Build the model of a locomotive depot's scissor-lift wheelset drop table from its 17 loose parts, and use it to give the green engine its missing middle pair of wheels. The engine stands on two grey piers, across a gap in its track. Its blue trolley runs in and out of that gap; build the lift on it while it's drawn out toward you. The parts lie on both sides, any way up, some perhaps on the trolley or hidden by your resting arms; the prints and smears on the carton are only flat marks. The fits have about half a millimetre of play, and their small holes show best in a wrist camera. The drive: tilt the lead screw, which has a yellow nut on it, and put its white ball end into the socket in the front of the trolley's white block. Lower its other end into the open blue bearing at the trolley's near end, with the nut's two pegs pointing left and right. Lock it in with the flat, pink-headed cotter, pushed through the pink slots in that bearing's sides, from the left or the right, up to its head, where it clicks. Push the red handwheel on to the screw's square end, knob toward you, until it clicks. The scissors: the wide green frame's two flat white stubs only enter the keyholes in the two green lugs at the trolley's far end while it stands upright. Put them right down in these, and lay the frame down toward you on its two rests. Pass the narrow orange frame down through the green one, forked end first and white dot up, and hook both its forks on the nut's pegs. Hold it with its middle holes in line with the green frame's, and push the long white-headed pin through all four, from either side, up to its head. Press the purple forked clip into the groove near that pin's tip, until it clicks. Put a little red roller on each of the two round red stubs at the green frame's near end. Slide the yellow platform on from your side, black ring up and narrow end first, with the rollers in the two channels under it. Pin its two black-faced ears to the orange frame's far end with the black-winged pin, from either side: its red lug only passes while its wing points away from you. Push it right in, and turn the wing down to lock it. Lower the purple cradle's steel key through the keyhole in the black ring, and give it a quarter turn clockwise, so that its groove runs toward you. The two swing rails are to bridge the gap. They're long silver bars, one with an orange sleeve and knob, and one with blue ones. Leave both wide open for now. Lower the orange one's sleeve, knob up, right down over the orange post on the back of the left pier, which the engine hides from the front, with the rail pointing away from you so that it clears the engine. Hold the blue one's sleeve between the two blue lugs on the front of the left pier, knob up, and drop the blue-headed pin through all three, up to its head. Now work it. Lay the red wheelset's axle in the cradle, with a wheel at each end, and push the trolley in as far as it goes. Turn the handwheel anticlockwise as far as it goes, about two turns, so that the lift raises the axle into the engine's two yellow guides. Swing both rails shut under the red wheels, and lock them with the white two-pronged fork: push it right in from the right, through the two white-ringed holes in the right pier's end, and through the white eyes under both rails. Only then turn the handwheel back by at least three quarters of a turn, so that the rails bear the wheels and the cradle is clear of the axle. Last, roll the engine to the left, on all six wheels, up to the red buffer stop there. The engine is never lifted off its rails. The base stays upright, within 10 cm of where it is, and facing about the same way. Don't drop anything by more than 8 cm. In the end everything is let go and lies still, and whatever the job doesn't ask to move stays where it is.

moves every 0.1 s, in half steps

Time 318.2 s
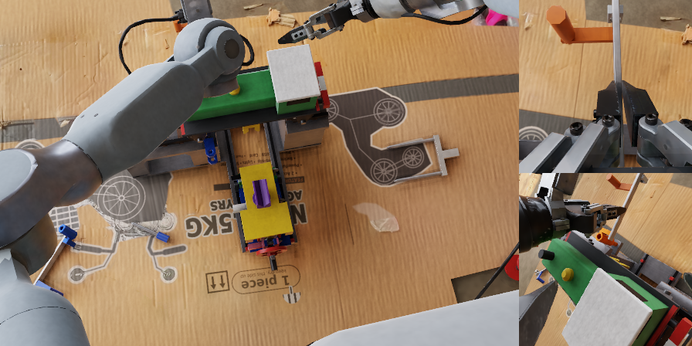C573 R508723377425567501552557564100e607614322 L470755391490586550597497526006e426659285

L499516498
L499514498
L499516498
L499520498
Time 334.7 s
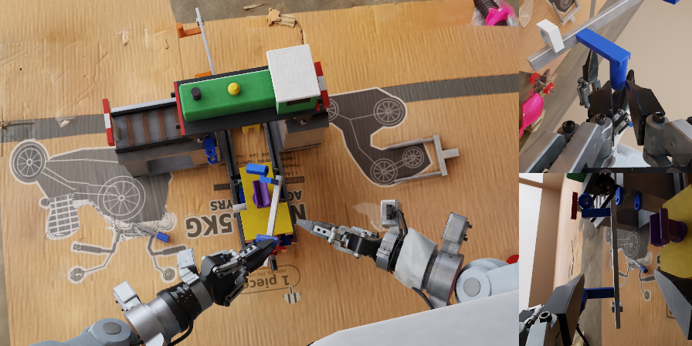C573 R513743303414533540541590514060e637651286 L502737293579524556483420557013e387655219

L513496499
L506498500
Re508504485 L504498499
Re505504487 L504498499e502506490
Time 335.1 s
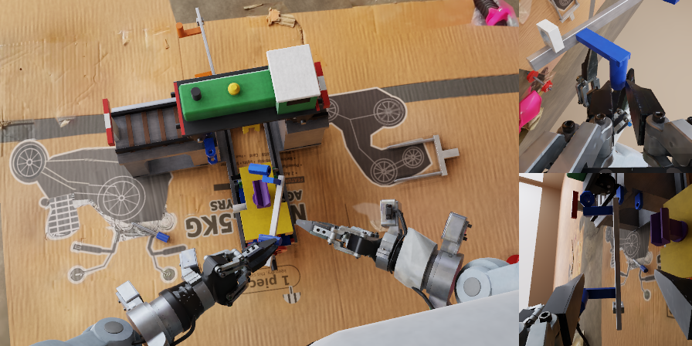C573 R513743303414533540541590514060e637651285 L503737293579523556483420558013e387655220

L504498499e502506490
L502498499
hold
hold
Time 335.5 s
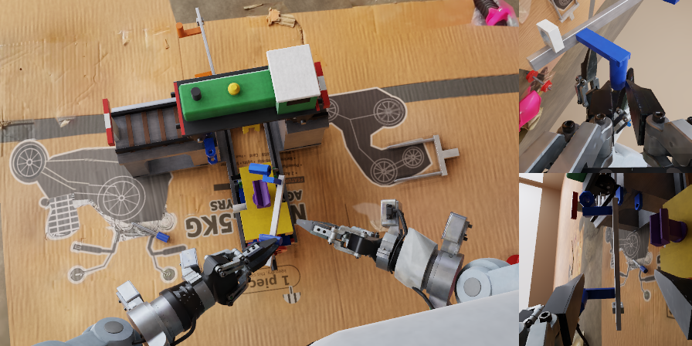C573 R513743303414533540541590514060e637651284 L503737293580523556482421558013e387655219

hold
hold
hold
R485506511498500500460
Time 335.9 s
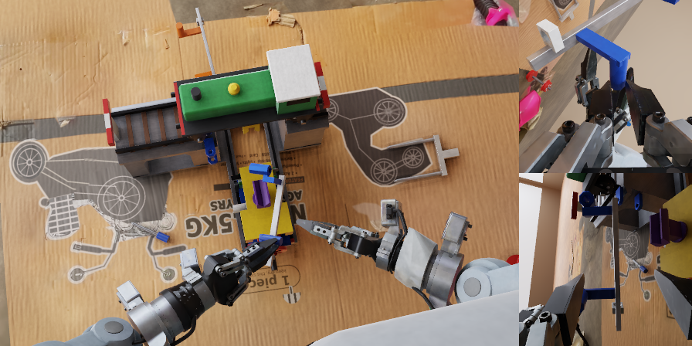C573 R513743303414533540541590514055e637651285 L503737293580523556482421558013e388655219

R470512519496500499460
R473506516498500501470
R476504515500500502489
R476508515
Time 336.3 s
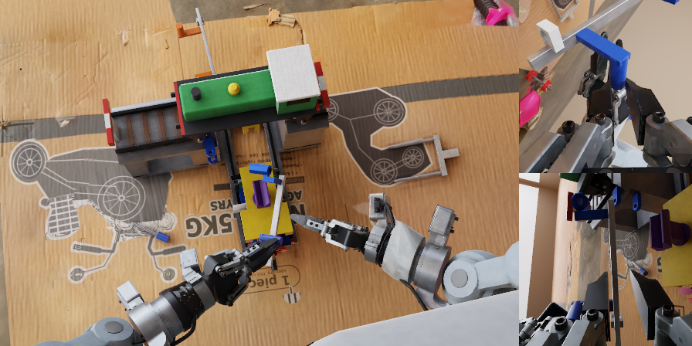C573 R509745306415534539542590512020e635654286 L503737293580523556482421558013e388655218

R472506514498500500500e491520496
R483504510e499514489
R488502507
R486504507
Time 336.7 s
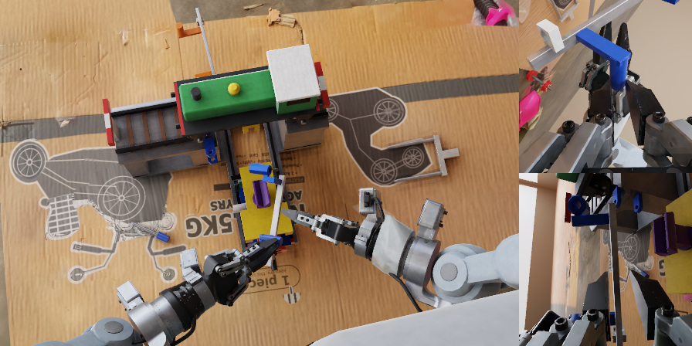C573 R505746308415535539542590512020e634656286 L503737293580523556482421558013e388655218

R482504506
R486502505
R486502505
R486504507e496514493
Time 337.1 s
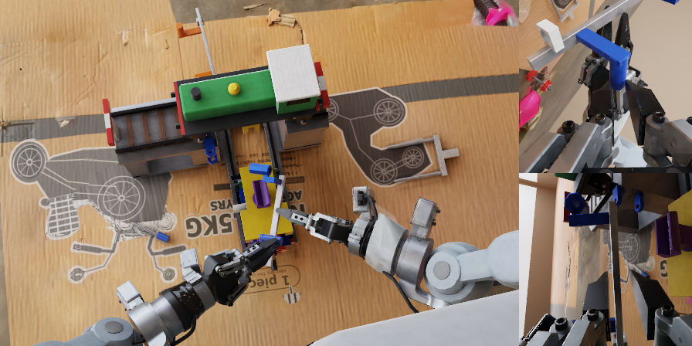C573 R503747309415535539542590512020e632658286 L503737293580523556482421558013e388655218

R488502505e499514489
R495500503500502500480
R496500499500502500480
R494498499500500502489
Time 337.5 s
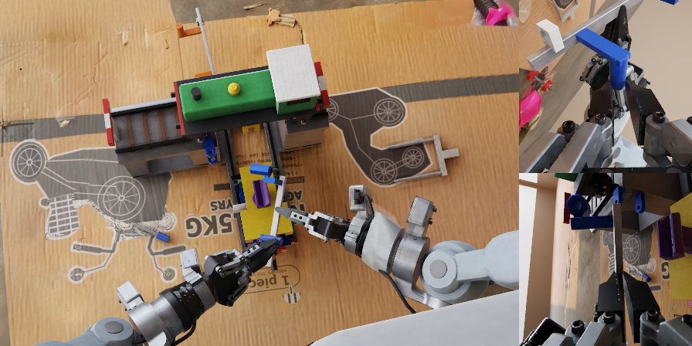C573 R502747309415535539542590511006e632659285 L503737293580523556482421558013e388656218

R498500500500500502495
R498500501500500500495
R498500500500500500495
hold
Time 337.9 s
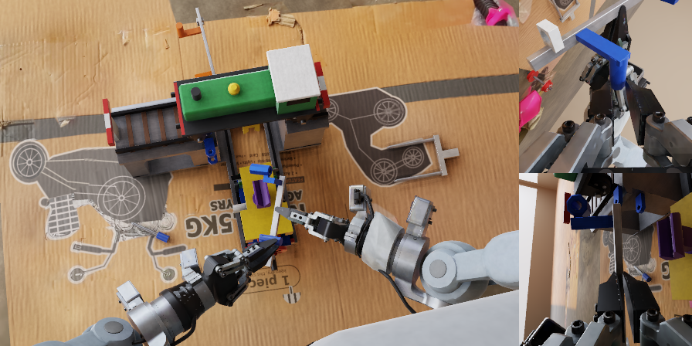C573 R502747309415535539542590511006e632659285 L503737293580523556482421558013e388656218

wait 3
L502498500500500498514
L502498500500500498514
L502500499500500500512
L497506497
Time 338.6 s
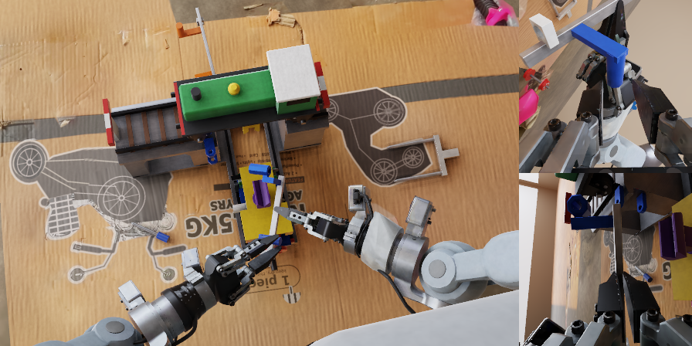C573 R502747309415534539542590511006e632659285 L504736293580522556481421558025e388656219

L496506499
L496504499
hold
L491500494
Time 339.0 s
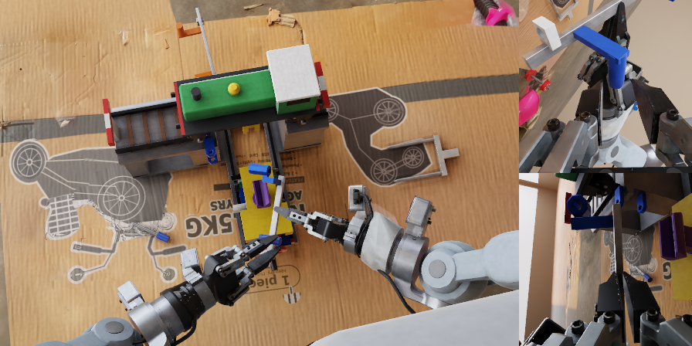C573 R502747309415534539542590511006e632659285 L503737293580523556482421558026e387655218

L484498488
L478494482
L478492482
L480494483
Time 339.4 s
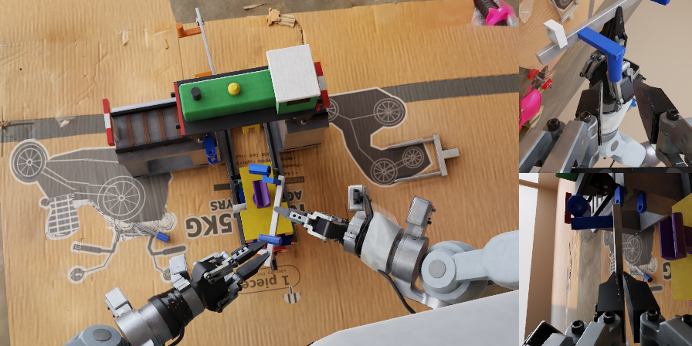C573 R502747309415534539542590511006e632659285 L498736291580523556482420558026e386652216

L490496489
L492498490
L492496490
L488498489
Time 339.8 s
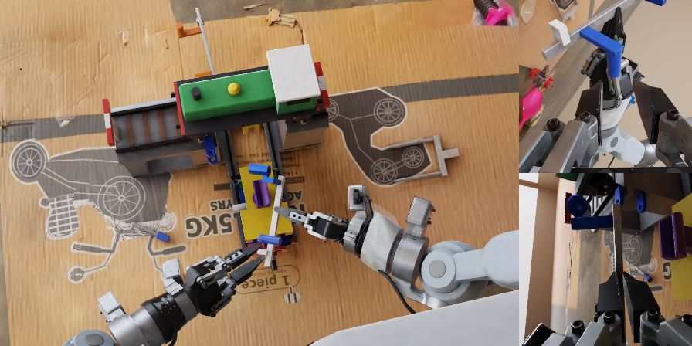C573 R502747309415534539542590511006e632659285 L496735289580523556482420558026e385650215

L490496489
L490496489
L490496489
L496498493
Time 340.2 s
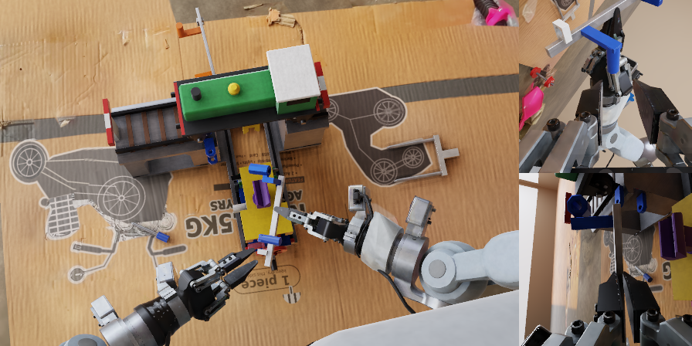C573 R502747309415534539542590511006e632659285 L494734288580523556482420558026e384648214

L501500496
L503500497
hold
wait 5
R493504502498498485495 L484494490501500502540
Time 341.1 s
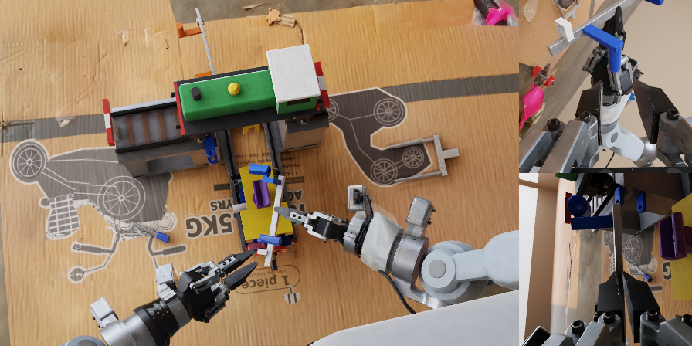C573 R502749309416537539544589511006e632659286 L494734287580523556482420558031e384647214

R484508506495496470495 L466488479505502503540
R471492507496492468495 L458488479513504514540
R468488504496492468495 L458488485519506523540
R467490502496492468495 L464486497520508526535
